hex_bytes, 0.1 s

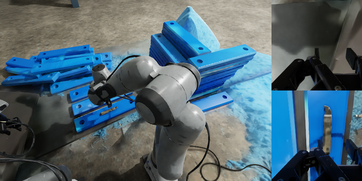R -196 807 523, -1 100 0, 46 1 -89, 46. L -684 736 295, 0 100 0, -91 0 -41, 51. Camera 944, 0 78 62, 100 0 0

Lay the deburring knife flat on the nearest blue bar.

84880D7308008008007A480080080080080080068F
